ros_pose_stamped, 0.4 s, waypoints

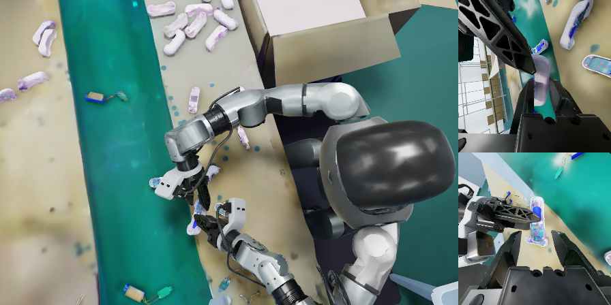R 334 1 129, -7 80 -60, 69 -40 -61, 48. L 334 35 113, 59 -55 -59, -60 19 -78, 21. Camera 266 48 864, -3 -21 -98, -99 16 0
right_pose: {position: {x: 0.3337, y: 0.0011, z: 0.1294}, orientation: {x: -0.825, y: -0.345, z: -0.135, w: 0.426}}
right_gripper: {position: 0.0484}
left_pose: {position: {x: 0.3342, y: 0.0352, z: 0.1133}, orientation: {x: -0.464, y: 0.760, z: -0.438, w: 0.123}}
left_gripper: {position: 0.0212}

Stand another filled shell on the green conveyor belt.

right_pose: {position: {x: 0.3325, y: 0.0119, z: 0.1189}, orientation: {x: -0.825, y: -0.345, z: -0.135, w: 0.426}}
right_gripper: {position: 0.0332}
left_pose: {position: {x: 0.3343, y: 0.0352, z: 0.1132}, orientation: {x: -0.463, y: 0.760, z: -0.438, w: 0.123}}
left_gripper: {position: 0.0000}
